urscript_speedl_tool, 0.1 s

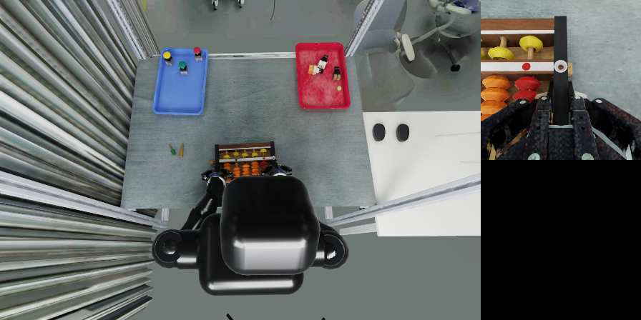R 134 1209 348, -4 77 64, 100 1 5, 19. L -121 1211 334, -5 77 63, -100 -2 -6, 19. Camera 1247, -1 96 30, 100 2 0

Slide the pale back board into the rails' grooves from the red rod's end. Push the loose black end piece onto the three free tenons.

speedl(in_tool([0.035, -0.029, -0.013, 0.00, 0.00, 0.00]), a=5) # right
rq_move(255) # right
speedl(in_tool([-0.035, 0.028, -0.014, 0.00, 0.00, 0.00]), a=5) # left
rq_move(255) # left
